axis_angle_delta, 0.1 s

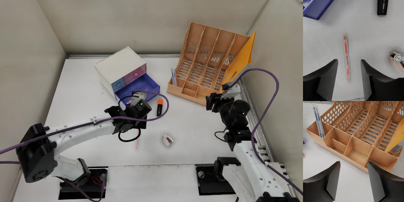R 313 -293 185, 97 11 -21, 12 -99 0, 50. L 228 58 109, 57 -16 -81, -17 -98 7, 44. Camera -109 11 856, 52 -2 -86, -2 -100 1

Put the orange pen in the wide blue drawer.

right position: -0.6 0.2 -1.6; rotation: 0.02 0.98 0.21 3.0; gripper: 5.0
left position: -2.9 0.8 -2.8; rotation: 0.40 -0.01 0.92 6.2; gripper: 4.6
